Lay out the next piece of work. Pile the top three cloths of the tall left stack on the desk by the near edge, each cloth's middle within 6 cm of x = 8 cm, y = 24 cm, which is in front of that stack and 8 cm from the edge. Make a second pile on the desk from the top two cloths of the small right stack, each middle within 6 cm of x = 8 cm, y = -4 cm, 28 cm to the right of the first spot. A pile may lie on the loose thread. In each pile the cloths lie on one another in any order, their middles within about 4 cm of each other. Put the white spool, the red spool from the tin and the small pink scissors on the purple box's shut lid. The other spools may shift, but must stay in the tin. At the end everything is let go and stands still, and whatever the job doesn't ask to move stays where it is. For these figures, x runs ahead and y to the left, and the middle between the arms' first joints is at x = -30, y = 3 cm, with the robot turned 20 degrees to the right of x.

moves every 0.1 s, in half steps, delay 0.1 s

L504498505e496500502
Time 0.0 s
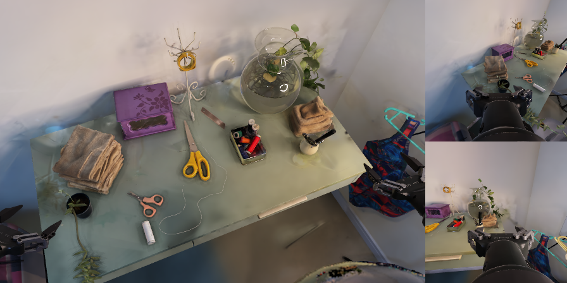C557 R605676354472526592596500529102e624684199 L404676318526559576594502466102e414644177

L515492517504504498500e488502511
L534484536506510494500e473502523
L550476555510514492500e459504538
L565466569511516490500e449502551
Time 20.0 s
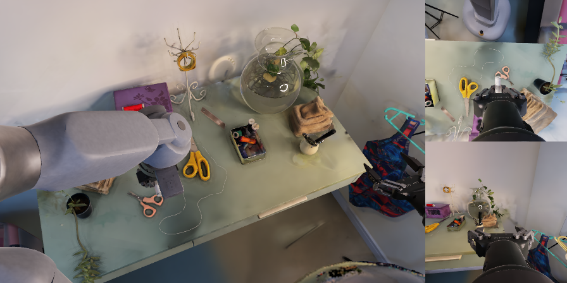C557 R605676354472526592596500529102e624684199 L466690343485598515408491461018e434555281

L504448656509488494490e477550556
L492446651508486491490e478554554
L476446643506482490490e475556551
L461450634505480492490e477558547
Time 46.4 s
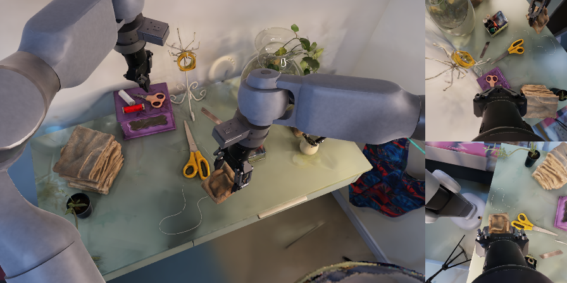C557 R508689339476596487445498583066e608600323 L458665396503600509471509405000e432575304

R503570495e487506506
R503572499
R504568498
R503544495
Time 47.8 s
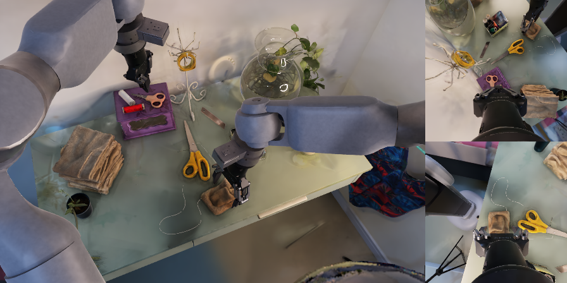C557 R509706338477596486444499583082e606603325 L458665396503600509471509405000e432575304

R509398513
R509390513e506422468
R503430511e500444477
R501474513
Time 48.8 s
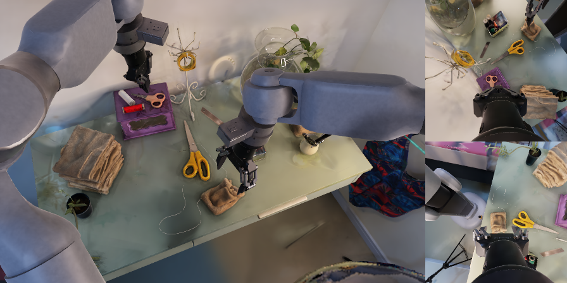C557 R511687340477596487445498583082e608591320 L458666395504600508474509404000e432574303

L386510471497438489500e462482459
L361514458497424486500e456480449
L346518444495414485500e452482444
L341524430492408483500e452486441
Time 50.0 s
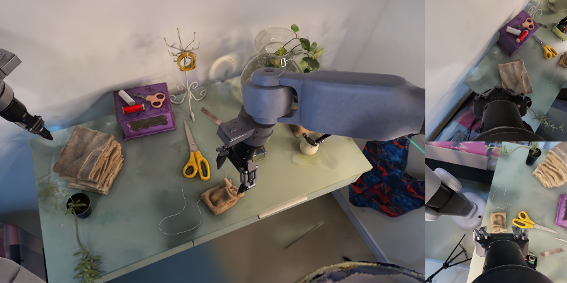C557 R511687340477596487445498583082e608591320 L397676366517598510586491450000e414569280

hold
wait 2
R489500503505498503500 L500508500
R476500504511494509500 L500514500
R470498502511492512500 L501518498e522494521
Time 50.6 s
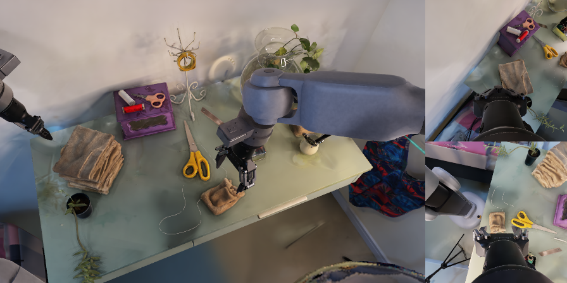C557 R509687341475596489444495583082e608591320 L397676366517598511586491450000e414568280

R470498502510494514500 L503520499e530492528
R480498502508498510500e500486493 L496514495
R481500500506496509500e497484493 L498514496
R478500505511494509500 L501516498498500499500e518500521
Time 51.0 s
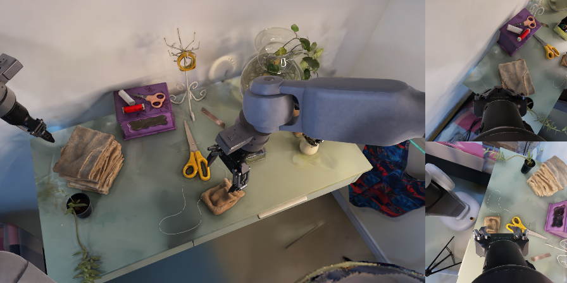C557 R504687341468594495442485580082e609591320 L397679366517598511586491450000e417567283

R473500505512494510500 L501518498e522500526
R471500501511494512500 L498518496
R478498501506496509500 L498512499
R481500500506496509505 L500514500
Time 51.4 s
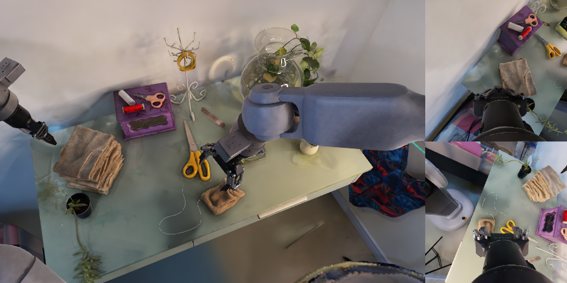C557 R499687343461592501440474576082e609591320 L397682366517598511586490450000e419567286

R473498505511496512505e501498498 L501516498498500499500e514504518
R470498502511494512500e501498498 L504518498e517504522
R475500503510494511500 L498518496
R482500503506496509500 L498512499
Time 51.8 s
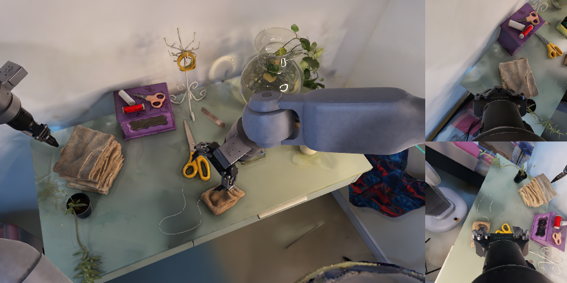C557 R493687344454589506440464571087e609592320 L397685366518598510586489450000e421568289

R481500500506496509500 L500514500499500497500
R473496505511496512500 L500516500
R470498502511494512500 L501520498e511506516
R471500501511494512500 L503518499e514504518
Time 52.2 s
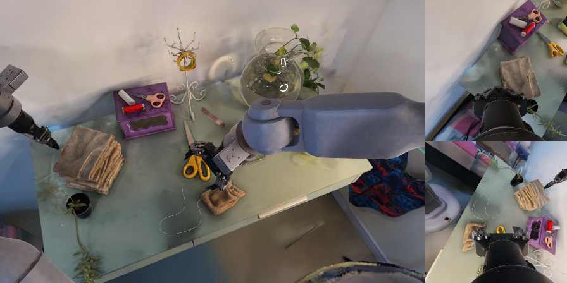C557 R489687345448585511440455567087e610594320 L397687366519598510586488451000e421569290

R480500502506496509500 L498512496
R481500497506496509500 L499514497
R473496505510494511500 L501516498
R471498501511494512500 L503518499
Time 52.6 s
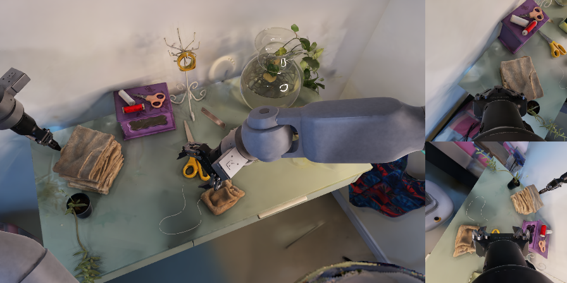C557 R484687346442580514442447561087e610596321 L397690366519598510586489451000e422570292

R472498504511494512500 L503518499499502497500
R481502497506496509500 L503514499
R481502500506496509506 L505508496498500496500
R475502503510496511506 L511502497
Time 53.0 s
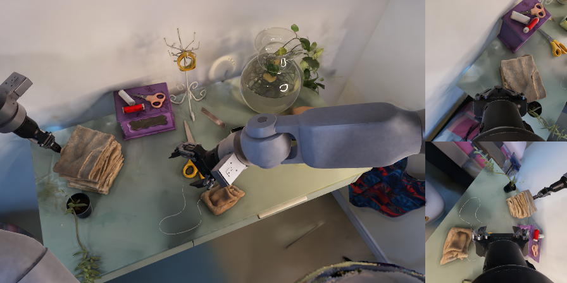C557 R478686347435574518444438555088e610598322 L397692366520597510586487450000e421571293

R472502504510494511500 L514502497499500494500e506502509
R471502501510494511500 L515502495497500493500
R483502501506496509500 L508502495
R483504501506496509500 L506502499499502497500
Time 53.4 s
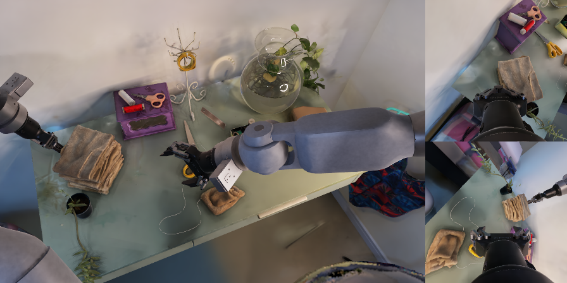C557 R473686349429567520447430548092e609602324 L400692365524597509585484450000e422572293

R476500504510496511500 L511500497499502494500
R472502504510494511500 L514502497499500494500
R470502502510494511500 L514502497499500494500
R482502503507498507500 L511502497
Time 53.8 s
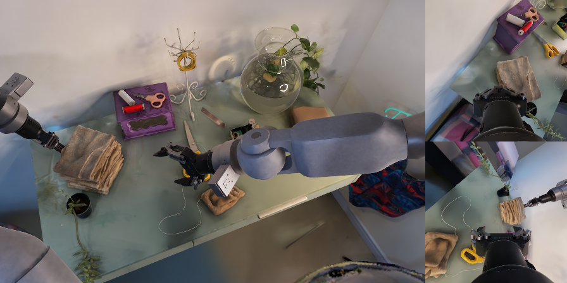C557 R468685349423560522451423540092e608605325 L402692365526596508584481450000e421572294

R482504503507496507500 L511502497
R475500506510494511500 L514502497
R473504505510496514500e494534510 L515502495
R473502505511496512500e494536510 L515498498498502499500
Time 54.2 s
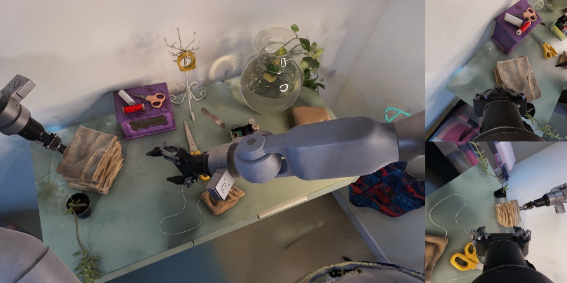C557 R463685351419553524455417533092e606608326 L403693364528596508584480450000e421572293

R480504502505496508500 L513498499
R478496505506496509505 L513498499
R474496507511496512505 L512500496
R472500504511496512500 L514500497
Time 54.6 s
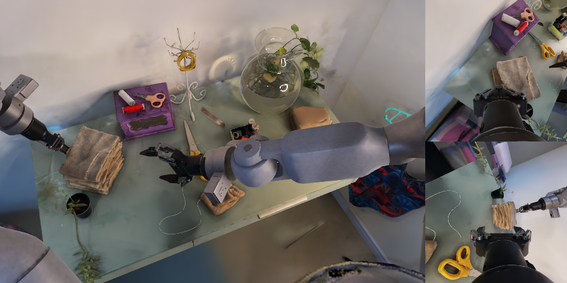C557 R458685352414546524460412526095e605613328 L405693364528596507584479449000e422571293

R472504504510494511500 L515500498
R481502504506496509500 L513500499
R481504507506498509500e495534504 L513498499499500497500
R477500507508496510500e492538505 L513498499
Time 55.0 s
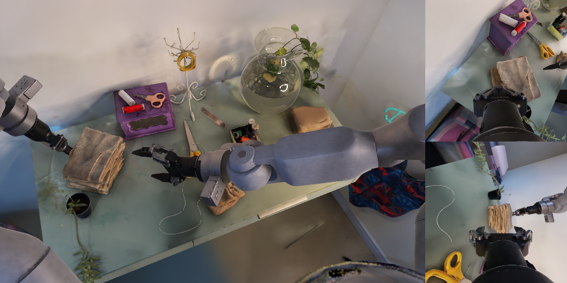C557 R453685352410538524466408518097e602618329 L407693363528596507584479449000e423570293

R473500505508496510500 L515498498
R477496507510496511500 L514500497
R478498505508496510500 L513500499
R488504504504498505500 L508500498
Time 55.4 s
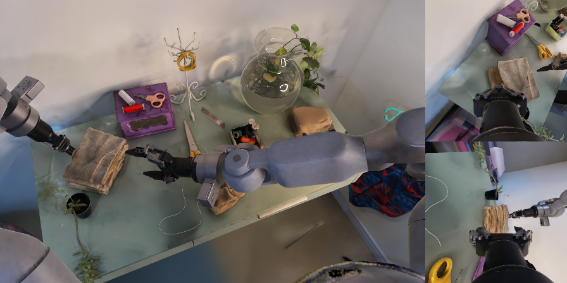C557 R448684353407529523472404511097e600623330 L409693363529595507584478449000e423570292

R491508504e500528500 L507498500
R491508504502500504500e500534500 L507498500e512496507
R491508504 L507498500e512496507
R490506505501500503500 L504502498
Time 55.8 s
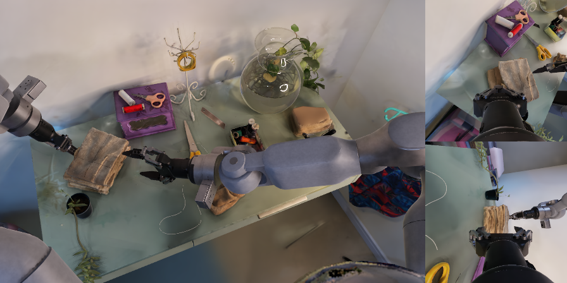C557 R446686354406527523474404508097e599628330 L411692363529595508584478449000e424569293

R489506503502500504500 L505502496
R491506504e498528499 L506502499
R493508503e501530498 L506500499
R492502505500500504500 L504500500
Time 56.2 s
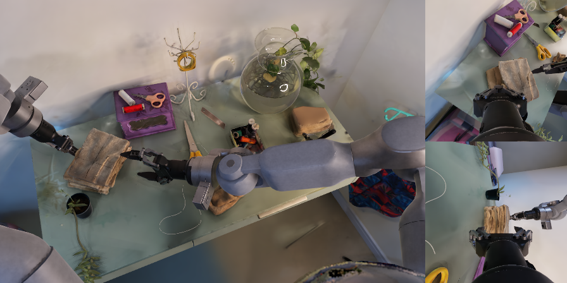C557 R444687354406525523476403507097e597632331 L411693362529595507583478449000e425569293

R494502506 L504500500
R495506504 L506500499
R492504502501500503500 L506500499
R492504502 L506498499
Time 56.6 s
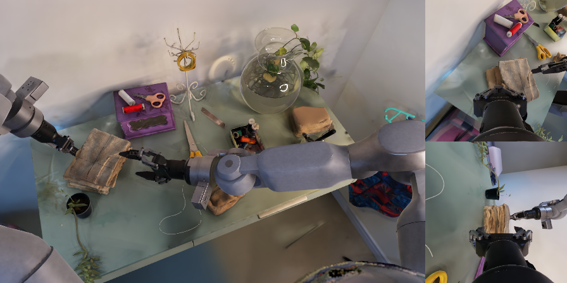C557 R443688355405523523478403507097e597635330 L412693362529595507583478449000e425568293

R493508500501500503500e499526497 L504498500
R493506500e500530496 L504498500
R493506503501500503500 L504500500
R494502506 L504500500
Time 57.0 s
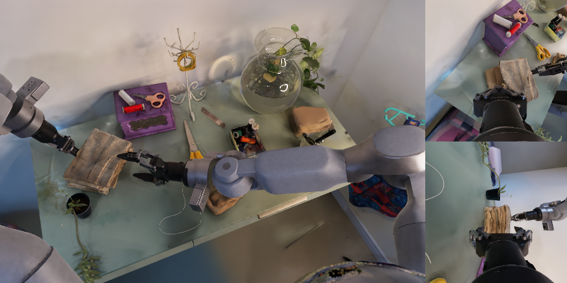C557 R441690355405522522479402506097e596639330 L412693362529595507583478449000e425568293

R495502504 L504498500
L504498500
Re504512498
Re504512498
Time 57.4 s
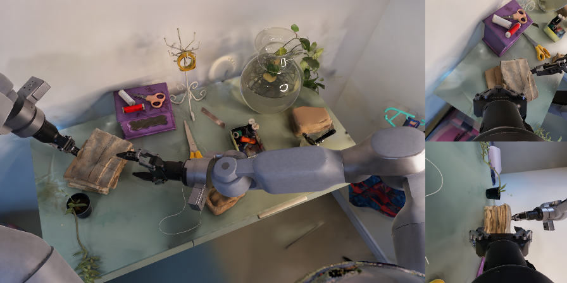C557 R440690355405521523479402505097e595640330 L413693362529595507583478449000e425568293

hold
hold
hold
hold
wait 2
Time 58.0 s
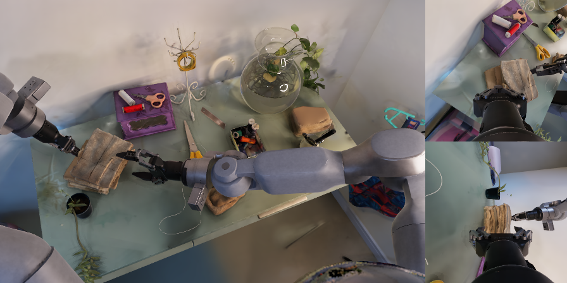C557 R440690355405521523480402505097e595641330 L413693362529595507583478449000e425568293

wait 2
R489500503 L497494501
R478500505 L492488502
R469500504 L489486503
R475500503 L490488501
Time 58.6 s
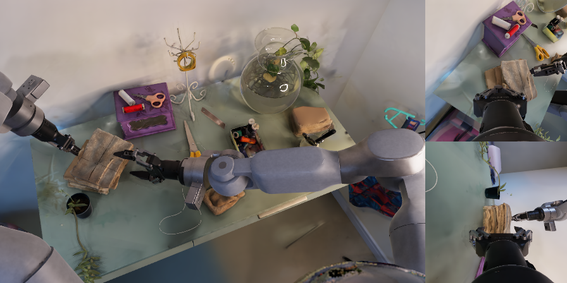C557 R438690356405521523480402505097e594642330 L413691362530595507583478449000e425568292

R475500506e482524498 L490488501
R472500506e481528497 L490486501
R470498507 L487486501
R475498506 L490488501
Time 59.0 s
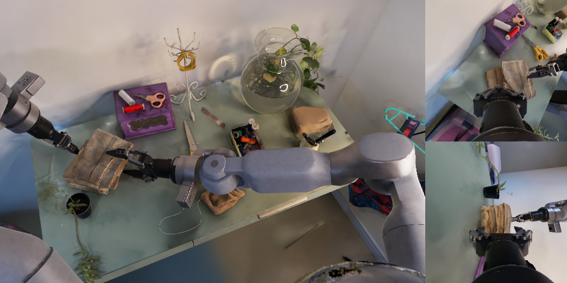C557 R433690357405521523479402505097e590645330 L411689363530595507583478449000e425567292

R489496503502500501494 L490482501
R501496498500500500494 L490476501
R504494498500500500490e510514495 L486470503501500506500
R504496500500500500493e510518495 L490482501e514488500
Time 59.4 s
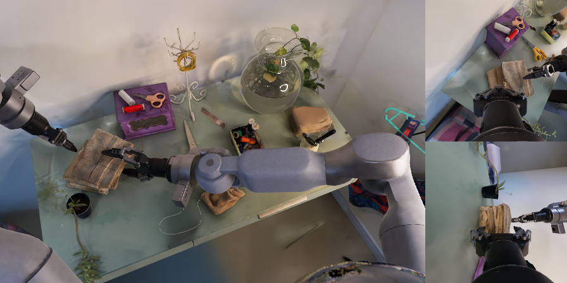C557 R431689358405521523479402505092e588646330 L410685363529595507583478449000e426566291

R503494499499500502488 L493482500
R504494498499500502488 L490482496501498503500
R504492498500500500488 L488476500
R504494498500500500493 L492480502
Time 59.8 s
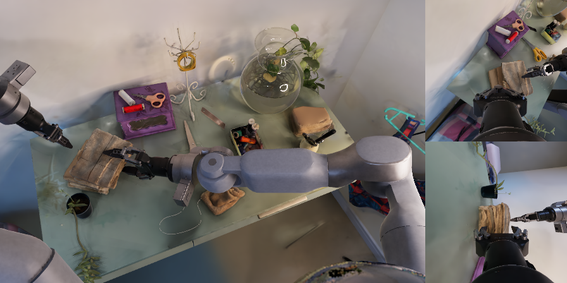C557 R432688358405521523480402505078e589648329 L408681363527596508584481450000e428564290

R501494498500500500488e505512496 L493484500500500504500
R499494502500500500488e503514495 L493482500e516492501
R497494501499500502488 L493482500
R497494501499500502492 L491486499
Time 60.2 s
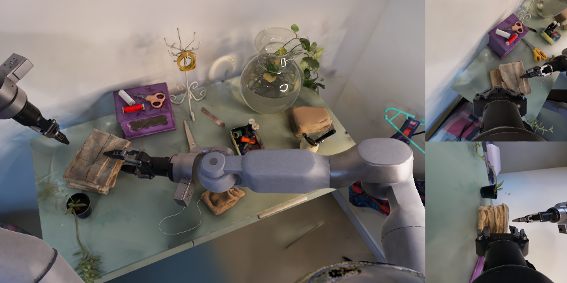C557 R432688357405521523480402505064e590649329 L407677364525597508585483450000e430562290

R498494499 L493486500501500503500
R498496499 L493488500
R500498500500500500488 L496494500501500503540
R500498500500500500494 L497500498500500500540
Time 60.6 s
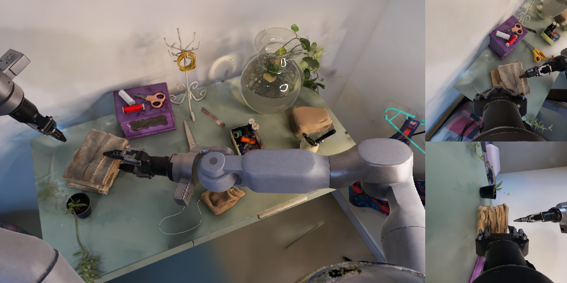C557 R432687357405521522480402505057e590649329 L407674364523597509585484449003e431561289

R500498500500500500488 L497500498500500500540
R500498500500500500488 L497502498500500500540
R499498502500500500488 L497502498500500500540
R499498502500500500488 L497502498500500500540
